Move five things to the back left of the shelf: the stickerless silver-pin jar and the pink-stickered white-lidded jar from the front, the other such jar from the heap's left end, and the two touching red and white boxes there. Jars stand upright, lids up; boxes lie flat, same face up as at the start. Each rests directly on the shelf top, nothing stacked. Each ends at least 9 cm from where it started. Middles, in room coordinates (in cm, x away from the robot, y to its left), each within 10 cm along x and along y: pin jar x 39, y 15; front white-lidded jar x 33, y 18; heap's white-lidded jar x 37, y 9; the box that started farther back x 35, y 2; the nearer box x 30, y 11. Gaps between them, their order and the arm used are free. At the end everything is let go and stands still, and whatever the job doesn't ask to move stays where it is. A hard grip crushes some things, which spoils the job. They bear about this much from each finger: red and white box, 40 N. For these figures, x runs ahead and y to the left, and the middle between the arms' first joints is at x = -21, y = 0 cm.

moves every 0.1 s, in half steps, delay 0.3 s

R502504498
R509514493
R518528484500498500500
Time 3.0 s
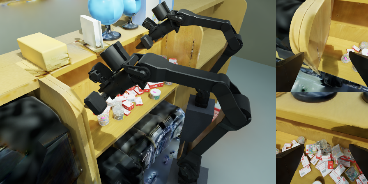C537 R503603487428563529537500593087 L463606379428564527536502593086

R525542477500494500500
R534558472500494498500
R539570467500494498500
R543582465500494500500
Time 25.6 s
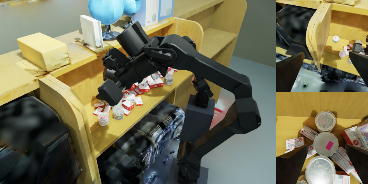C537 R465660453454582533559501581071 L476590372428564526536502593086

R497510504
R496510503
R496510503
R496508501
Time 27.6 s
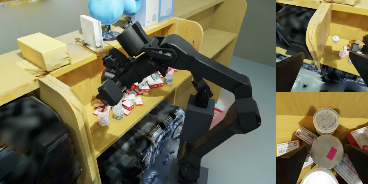C537 R462667455454582533559501581071 L476590372428564526536502593086

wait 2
R500500500500500500495
R500500500500500500495
R500500500500500500491
R500500500500500500491
R500500500500500500491
R498500500500500500491
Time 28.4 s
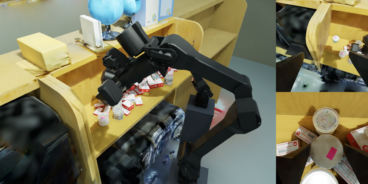C537 R462667455454582533559501581062 L476590372428564526536502593086

R500500500500500500495
R500498500500500500491
R500502500500500500495
R500500500500500500495
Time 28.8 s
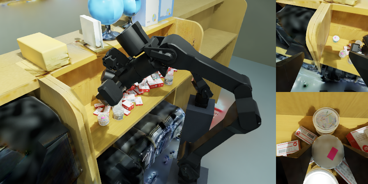C537 R462667455454582533559501581053 L476590372428564526536502593086

R499498504500500500495
R497494508500500502506
R499490506
R499488504
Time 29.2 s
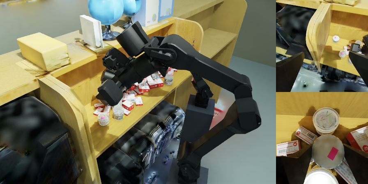C537 R462667455454582533559501581053 L476590372428564526536502593086

R500480500
R500476500
R500466500
R500460500
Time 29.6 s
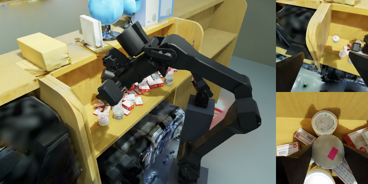C537 R462665456454582533559501581053 L476590372428564526536502593086

R500454500
R502448498
R504448486503490504500
R503452476505478509500
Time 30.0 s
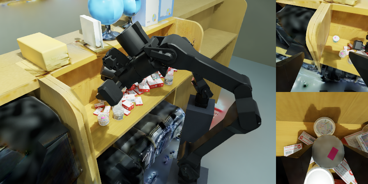C537 R462659456454582533559501581053 L476590372428564526536502593086

R504464470507470509500
R504474468507470509500
R505482474507476509500
R503486480505482507500
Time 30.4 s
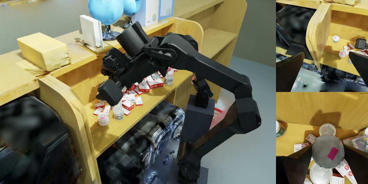C537 R462649453448580530551501586053 L476590372428564526536502593086

R501494490501490504500
R500496498
hold
hold
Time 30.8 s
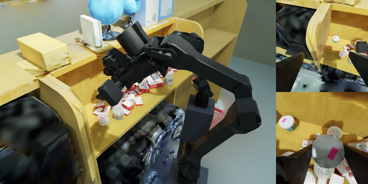C537 R463646448439576524537500593053 L476590372428564526536502593086

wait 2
R495500495500498498500
R477502479500490498500
R455504458500480498500
R436510437501468496500
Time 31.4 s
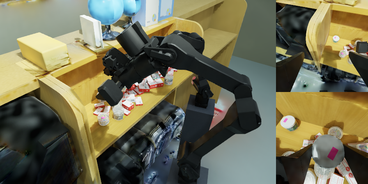C537 R463645448439576523536501593053 L476590372428564526536502593086

R425514424501462496500
R421518409501456496500
R424524401501452496500
R430530402500452498500
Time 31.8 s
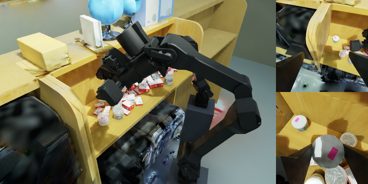C537 R453647439438577513521500598053 L476590372428564526536502593086

R442534406502454500500
R453534413502458500500
R466528425500464502500
R477522443500472502500
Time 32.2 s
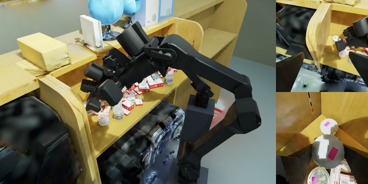C537 R439653419439579493489501599053 L476590372428564526536502593086

R486516466500484502500
R494508487502494500500
hold
hold
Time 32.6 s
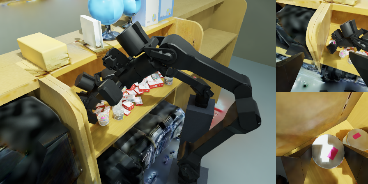C537 R433659405442578479466501594053 L476590372428564526536502593086

hold
hold
hold
hold
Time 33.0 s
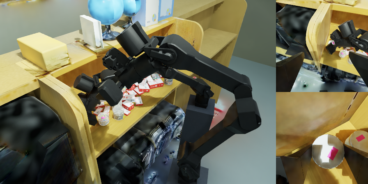C537 R433660404442578478465500594053 L476590372428564526536502593086

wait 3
R500506502
R497510504
R496512503
R496506501
R498506502
R498508502
R498512500
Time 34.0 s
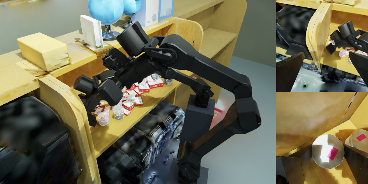C537 R433662405442579478465500594053 L476590372428564526536502593086

R498510500
R498510500
R498508500
R500508500
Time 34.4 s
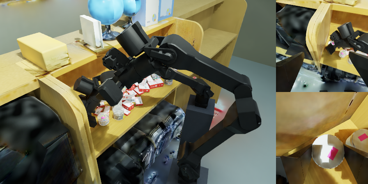C537 R432663405442578478465500594053 L476590372428564526536502593086

R500512502
R500510502
R500508502
R500508500
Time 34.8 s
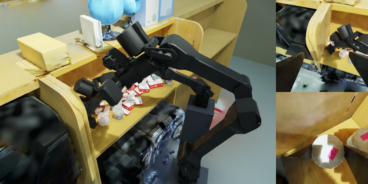C537 R432665405442578478465500594053 L476590372428564526536502593086

R500508500
R500508500
hold
hold
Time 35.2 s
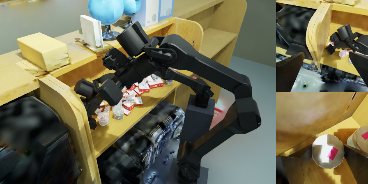C537 R432666405442578478465500594053 L476590372428564526536502593086

R502504500
R502504500
hold
R500502500500500500518
R500502500500500500518
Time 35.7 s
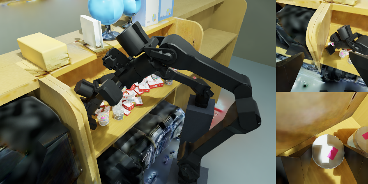C537 R432667405441578478465500594053 L476590372428564526536502593086

R500502500500500500511
hold
hold
hold
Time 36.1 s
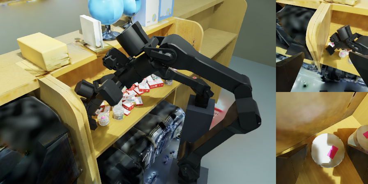C537 R432668405442578479465500594071 L476590372428564526536502593086

hold
R508490501
R518480504
R529466512
R536456515500504500500
R555454523498510498500
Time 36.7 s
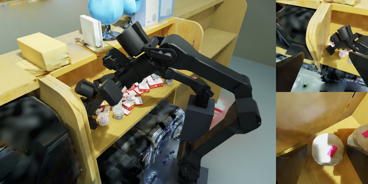C537 R433666405442578478465500594070 L476590372428564526536502593086

R569450527498512498500
R569454527500512498500
R562460522500512498500
R548472518500510498500
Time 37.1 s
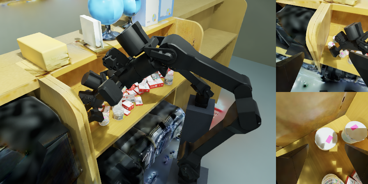C537 R442657409441578480468500595070 L476590372428564526536502593086

R534480515500508500500
R517492508
R505498505
hold
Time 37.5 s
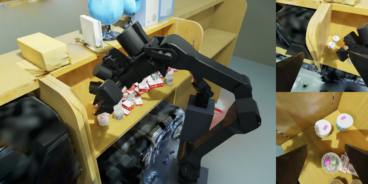C537 R453649413440579484475501597070 L476590372428564526536502593086

hold
hold
hold
hold
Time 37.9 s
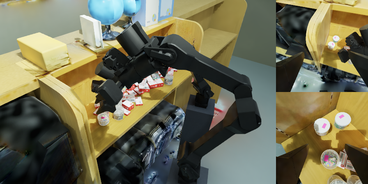C537 R454648414440579485476500597070 L476590372428564526536502593086

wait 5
R503500510500500498500
R515506538503500494500
R532512577505502493500
R553520606506504489500
R571526622506506487500
R588530627506506485500
R603534623504506484500
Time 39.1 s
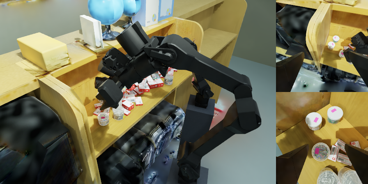C537 R458650424443581488478499598070 L476590372428564526536502593086

R609536609502506486500
R609536591500506486500
R598532569500506488500
R577524546499504492500
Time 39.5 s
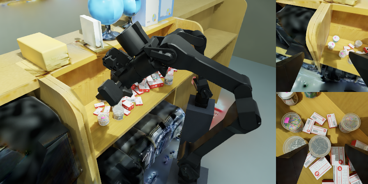C537 R476655449451587493483498598070 L476590372428564526536502593086

R547516524
R519506509
hold
hold
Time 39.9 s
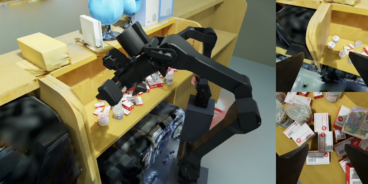C537 R494660462457590494487500599070 L476590372428564526536502593086

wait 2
R498504500500500498481
R496506497500500500481
R494508497500500500493
R496508497500500500508
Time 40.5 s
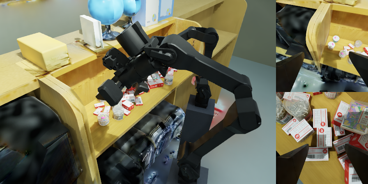C537 R495660463457590494486500599064 L476590372428564526536502593086

R496508497
R496508497
R498510500
R498510500
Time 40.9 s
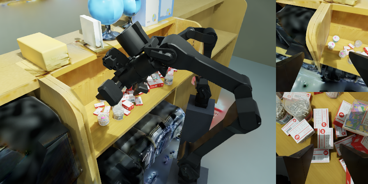C537 R494662462457590494486500599050 L476590372428564526536502593086

R496510499
R496508499
R496508497
R496508497
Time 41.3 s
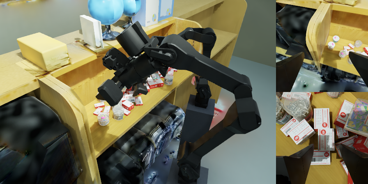C537 R494664462457590494486500599049 L476590372428564526536502593086

R496510499
R498510500
R498510502
R496508501
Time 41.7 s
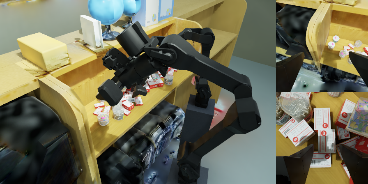C537 R493665461457590494486500599049 L476590372428564526536502593086

R496510499
R496508499
R496508499
R498510500
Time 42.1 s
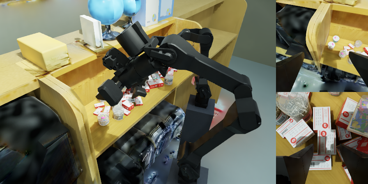C537 R492667461457590494486500599049 L476590372428564526536502593086

R496510499
R496510501
R496508499
R496508499
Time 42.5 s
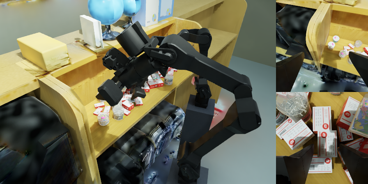C537 R491669461457590494486500599049 L476590372428564526536502593086

R496508501
R496508501
R498506500
hold
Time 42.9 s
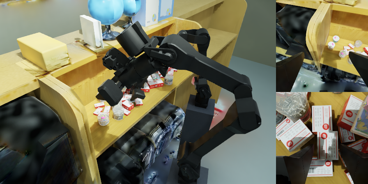C537 R491670461457590494486500599049 L476590372428564526536502593086

hold
hold
R500502500500498500495
R500500500500498500495
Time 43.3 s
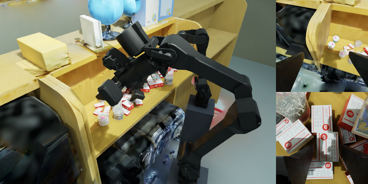C537 R490671461457590494486500599049 L476590372428564526536502593086

R502500500500500500492
R500498500500500500492
R500500500500500500492
R500500500500500500492
R500502500500500500495
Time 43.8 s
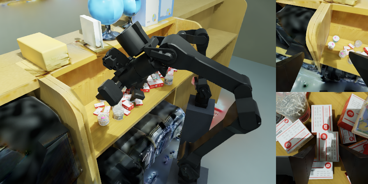C537 R490671461457590494485500599039 L476590372428564526536502593086

R500500500500500500495
R500484500500500500495
R500470500500500500506
R504468503
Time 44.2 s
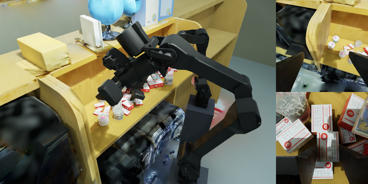C537 R490671461457590494485500599034 L476590372428564526536502593086

R508476501
R514472500
R518464500
R510456485
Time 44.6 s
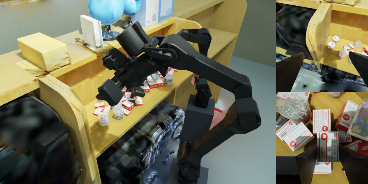C537 R491667461457590494486500599034 L476590372428564526536502593086

R500452470500502500500
R485450448499508504500
R472452436497516506500
R470458438497516504500
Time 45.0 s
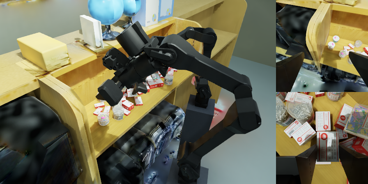C537 R493659460457590494485500599034 L476590372428564526536502593086

R475462444497514504500
R483472459500510502500
R486480468500508502500
R494492485
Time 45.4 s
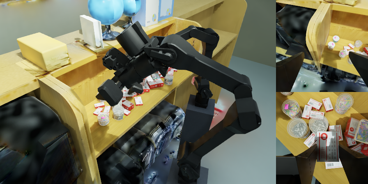C537 R488650448454589497494501600034 L476590372428564526536502593086

R499498496
hold
hold
hold
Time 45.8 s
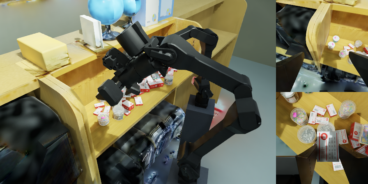C537 R486647442453588499499500600034 L476590372428564526536502593086

R495500495
R478498483
R456498464
R439502445498500498500
R427506428
R422514415
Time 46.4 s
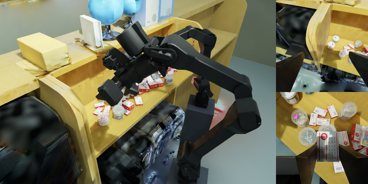C537 R483647440454589499498500600034 L476590372428564526536502593086

R426522403500498498500
R433530398
R443536398
R454538403
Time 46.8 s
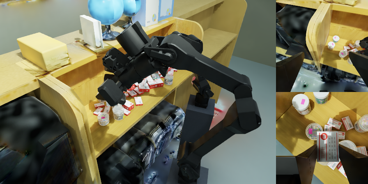C537 R471649428455589499498501600034 L476590372428564526536502593086

R467538417498500500500
R478532437
R487518462
R494506485
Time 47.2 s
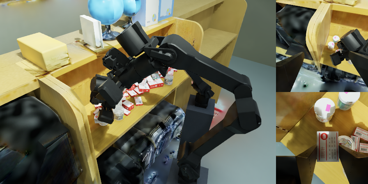C537 R459658405456590498497500600034 L476590372428564526536502593086

hold
hold
hold
hold
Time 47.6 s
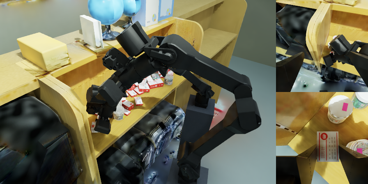C537 R457661398456590498497501600034 L476590372428564526536502593086

hold
R498508502
R497516504500502498500
R496520503500504500500
R496510501
R498510502500502500500
R498512502500502500500
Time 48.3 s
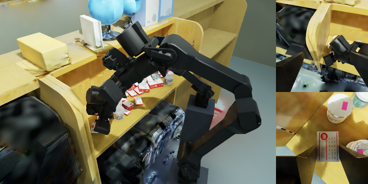C537 R456663399456590498498501600034 L476590372428564526536502593086

R498512502500504500500
R498512500
R498510500
R498508502500502500500
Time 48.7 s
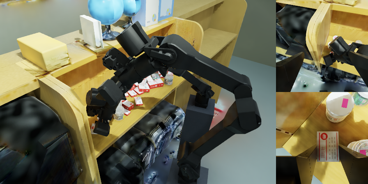C537 R456666399456590499499501600034 L476590372428564526536502593086

R500508500
R500508500
R498508500
R498510500
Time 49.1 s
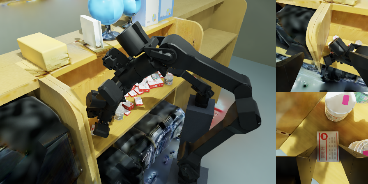C537 R455668399456590500501500600034 L476590372428564526536502593086

R500510500
R500510500
R500508500
R500508500
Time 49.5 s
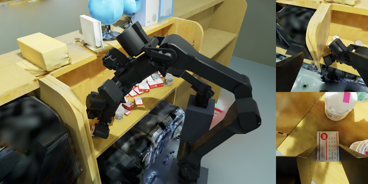C537 R455669399456590500501500600034 L476590372428564526536502593086

R500510500
R500510500
R500506500
hold
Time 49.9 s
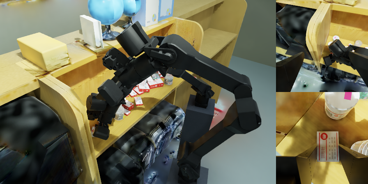C537 R455671399456590500501500600034 L476590372428564526536502593086

R500504500
hold
hold
hold
